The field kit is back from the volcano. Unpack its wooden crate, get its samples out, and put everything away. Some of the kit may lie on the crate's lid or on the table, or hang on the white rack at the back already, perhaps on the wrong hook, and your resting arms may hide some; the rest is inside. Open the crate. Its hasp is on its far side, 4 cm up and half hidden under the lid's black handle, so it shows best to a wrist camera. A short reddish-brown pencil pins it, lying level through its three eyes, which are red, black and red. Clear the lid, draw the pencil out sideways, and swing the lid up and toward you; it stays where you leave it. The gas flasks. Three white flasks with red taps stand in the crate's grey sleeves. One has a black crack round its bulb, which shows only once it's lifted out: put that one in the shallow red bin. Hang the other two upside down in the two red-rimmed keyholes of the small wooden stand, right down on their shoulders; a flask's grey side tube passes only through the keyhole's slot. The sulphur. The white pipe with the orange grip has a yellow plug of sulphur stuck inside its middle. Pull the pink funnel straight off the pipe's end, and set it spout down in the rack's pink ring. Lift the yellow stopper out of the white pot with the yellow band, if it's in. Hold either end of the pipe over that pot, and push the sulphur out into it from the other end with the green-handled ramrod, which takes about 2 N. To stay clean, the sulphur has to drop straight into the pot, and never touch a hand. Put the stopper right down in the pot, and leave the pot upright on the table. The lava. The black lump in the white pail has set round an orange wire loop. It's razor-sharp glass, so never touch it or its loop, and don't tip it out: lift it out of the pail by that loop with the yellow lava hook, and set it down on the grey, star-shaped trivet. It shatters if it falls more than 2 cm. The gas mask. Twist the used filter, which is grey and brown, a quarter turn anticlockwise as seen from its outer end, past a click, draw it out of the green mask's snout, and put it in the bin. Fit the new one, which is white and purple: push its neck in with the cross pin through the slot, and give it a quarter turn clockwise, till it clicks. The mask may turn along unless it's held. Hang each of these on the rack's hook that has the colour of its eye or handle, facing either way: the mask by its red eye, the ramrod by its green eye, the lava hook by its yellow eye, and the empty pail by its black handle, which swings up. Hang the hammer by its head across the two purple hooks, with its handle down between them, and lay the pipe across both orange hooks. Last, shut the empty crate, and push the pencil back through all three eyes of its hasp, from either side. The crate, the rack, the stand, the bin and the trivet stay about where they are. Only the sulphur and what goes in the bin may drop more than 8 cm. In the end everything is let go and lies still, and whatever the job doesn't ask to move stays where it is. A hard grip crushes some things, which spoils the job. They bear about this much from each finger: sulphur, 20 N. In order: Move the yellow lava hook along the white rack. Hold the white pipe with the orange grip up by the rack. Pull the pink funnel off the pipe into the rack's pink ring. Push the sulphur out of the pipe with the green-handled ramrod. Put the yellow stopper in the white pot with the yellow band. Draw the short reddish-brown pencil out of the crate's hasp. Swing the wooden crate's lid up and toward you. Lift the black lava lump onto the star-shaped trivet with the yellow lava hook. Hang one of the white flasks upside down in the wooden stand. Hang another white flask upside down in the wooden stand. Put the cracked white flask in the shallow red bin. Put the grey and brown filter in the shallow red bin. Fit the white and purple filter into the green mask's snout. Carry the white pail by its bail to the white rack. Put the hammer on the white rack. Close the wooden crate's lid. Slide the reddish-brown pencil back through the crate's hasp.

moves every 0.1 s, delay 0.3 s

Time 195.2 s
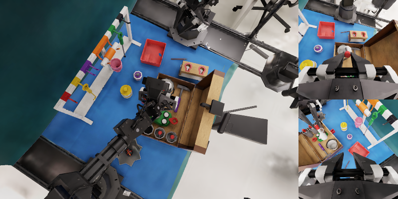C575 R530655366440571463448499585029 L520673313538558572592483465019

L502497514517512500490
L501496512518512501490
L501495510518511500490
L500494509518510499490
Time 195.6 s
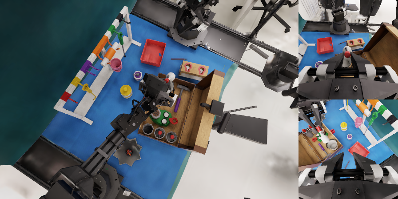C575 R530655366440571463448499585029 L522669320550541576584495447019

L498495507518510499490
L496494505518509499490
R499499489493499503507 L494495503518509499490
R499498477486498506507 L494494501519508499490
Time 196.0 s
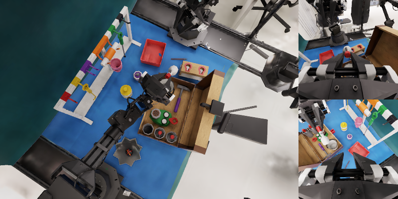C575 R530655366440571463448499585029 L523666323560526576576509436019

R500498470483497508512 L492495499519508499490
R500498468483496510508 L491495497519507498490
R500498467483496510512 L489495495519507498490
R500498467483496510508 L488495494519506497490
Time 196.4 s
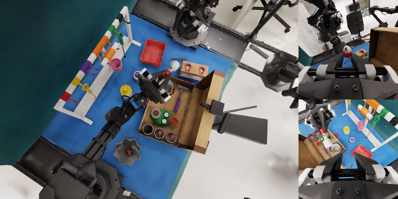C575 R529654361437564456447507585038 L523661324570506571567529431019

R500498467483495510509 L485495492519505496490
R500498468483495511506 L484496490519505496490
R500498469483496511500 L482497488519504495490
R499497469483496511500 L480498487519503495490
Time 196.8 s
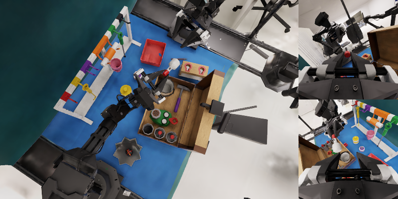C575 R529653350433545441443521580052 L520657322577487563560547436019

R491500471488497509500 L477503486519502493490
R483503472493498506500 L475508484519501493490
R484503484498500504500 L481508490511500494490
R491500494 L488507496502500496490
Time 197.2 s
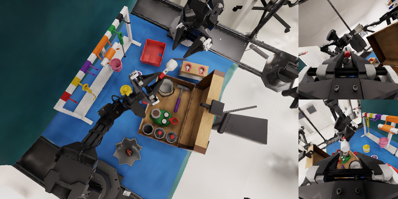C575 R530652338433524429437532571056 L515654318580468552559561447019

R497497499 L494506499
R499496500 L496506500497499499490
R498496501 L495506501497499499490
R498496501 L495506501497499499490
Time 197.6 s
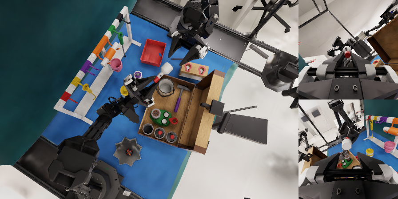C575 R526654332433519428434531569056 L511655314579458545561566456019

R499496501 L495504501
R499497501 L497503501
R499498501 L498501501
hold
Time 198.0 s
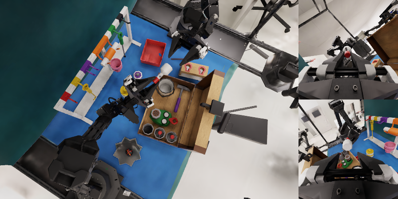C575 R526654332433519428434531569056 L511656314579458545561565455019

hold
hold
hold
hold
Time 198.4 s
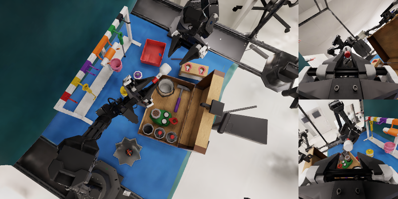C575 R526653332433518428434531569056 L510656314578458546561564454019

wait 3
R495502494
R489502488
R489502490
R490502490500499499500
R492503489
R490503490
R494502493
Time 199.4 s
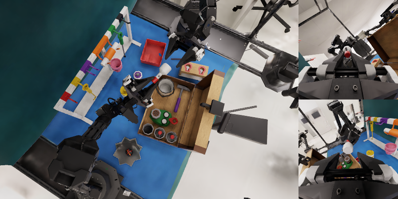C575 R523654329433518428435532569056 L510656314578458546561564454019

R496502494
R496501494
R494502494
R494502494
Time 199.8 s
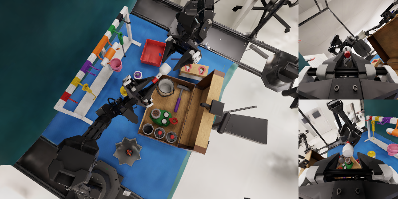C575 R520654326434519428435533568056 L510656314578458546561564454019

R494502494
R496501495
R498501497
hold
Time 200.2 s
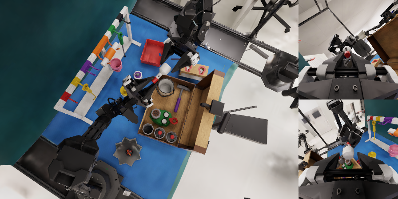C575 R518654324434519428435533568056 L510656314578458546561564454019

hold
hold
R500501499500500500466
R500500499500500499466
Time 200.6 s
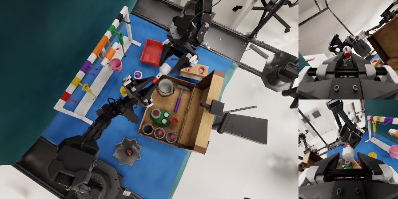C575 R517655323434519427434532568056 L510656314578458546561564454019

R500501500500500499479
R500499500500500500487
R500500500500500500487
R500500500500500500487
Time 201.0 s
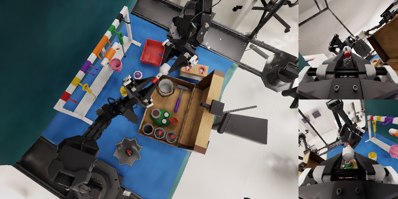C575 R517655323434519427435533568036 L510656314578458546561564454019

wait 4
L501500500500500500518
L501500500500500500518
L491505494500500500512
L481511489
L473514485
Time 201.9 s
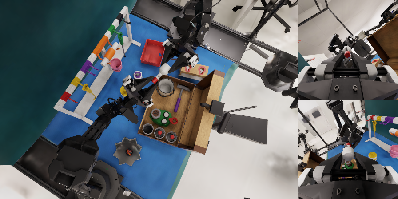C575 R517655323434519427434533568036 L510656314578458546561564454023

L470515484
L481510488
L492505493
L500503496
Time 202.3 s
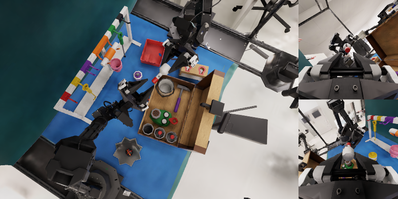C575 R518655323434519427434533568036 L504660311578458546562564454035

L501502497
L501501497
L501502497
L501501498
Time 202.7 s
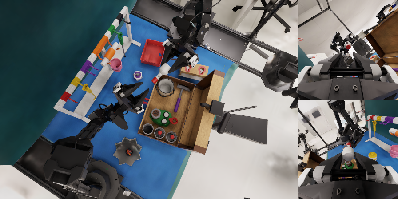C575 R517655323434519427435533568036 L500661309578458546562564454035

hold
hold
hold
R507506505506500495490
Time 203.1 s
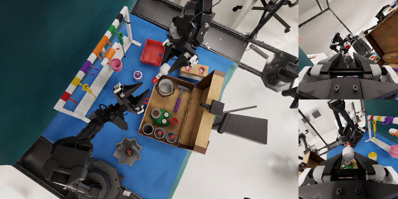C575 R517655323434519427435533568036 L500661309578458546562564454035

R513512510512500489490
R521513511514499485490
R525514511515498483490
R525514511515499483490
R524514512514500483490
R525514512515499483490
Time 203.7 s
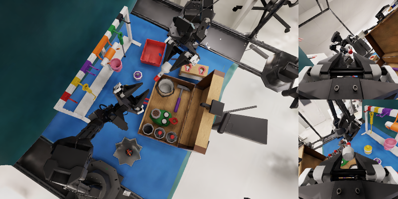C575 R521659327436537433439527574036 L500661308578458546562564454035

R525514512515499483490
R525513511515499483490
R525513511515499484490
R525515511516499484490
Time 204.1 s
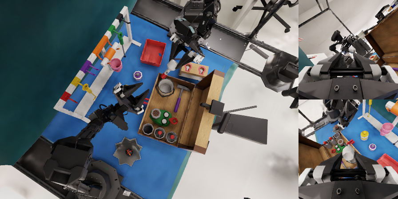C575 R527665333445562444444522580036 L500661308578458546562564454035

R525515511516499484490
R524515511516499484490
R523514512516499485490
R522514512516499485490
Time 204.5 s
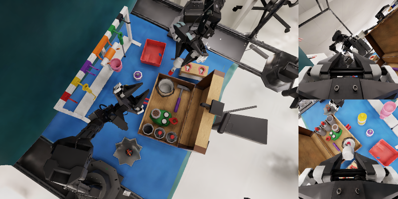C575 R535670338458581459447515584036 L500661308578458546562564454035

R521514513516500485490
R521514512516501485490
R521514513516501485490
R521514513516500484490
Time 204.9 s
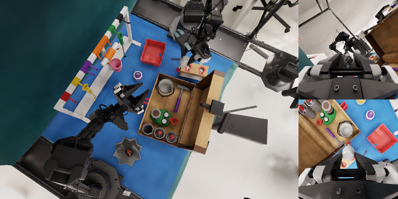C575 R543676343474594478448506585036 L500661308578458546562564454035

R520514513516500484490
R516522509512500488490
R512529506509501491490
R507523504505501495490
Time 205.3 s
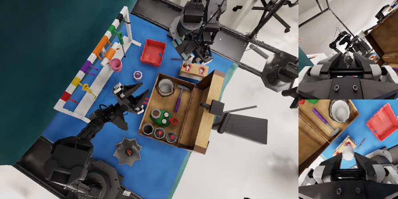C575 R550681349492600499449497586036 L500661308578458546562564454035

R503513503502501497490
R502506502
R501504502
R501504502
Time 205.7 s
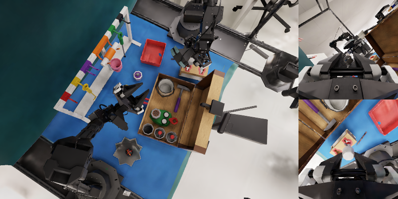C575 R553688351501600509449493585036 L500661308578458546562564454035

R501503502
R501502501
R501502501
hold
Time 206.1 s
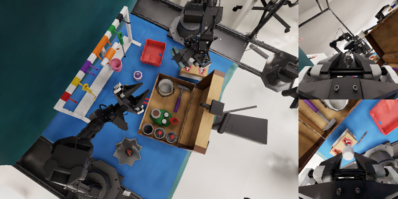C575 R554689351501600509449493586036 L500661308578458546562564454035

hold
hold
hold
R501500501501500499490
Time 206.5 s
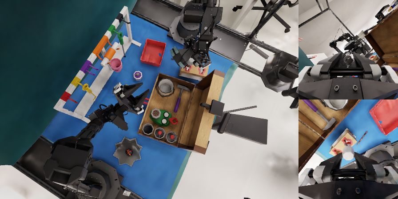C575 R554689351502600509449493586036 L500661308578458546562564454035

R501501501502501498490
hold
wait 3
R501501499
R501502499
